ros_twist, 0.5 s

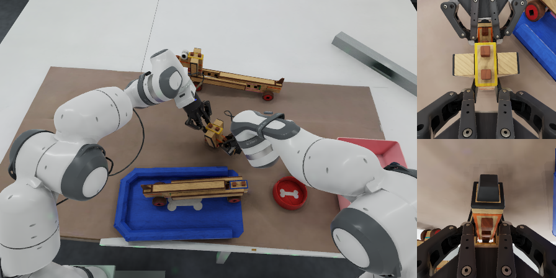R 542 -47 48, 30 57 -76, -89 46 -1, 32. L 581 23 86, -28 -49 -82, -86 50 -1, 31. Camera 0 -1 975, 51 1 -86, 6 -100 2

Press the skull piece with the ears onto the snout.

right_twist: {linear: {x: 0.000, y: 0.000, z: 0.000}, angular: {x: 0.00, y: 0.00, z: 0.00}}
right_gripper: {position: 0.000}
left_twist: {linear: {x: 0.002, y: 0.001, z: -0.001}, angular: {x: 0.07, y: -0.04, z: 0.01}}
left_gripper: {position: 0.000}
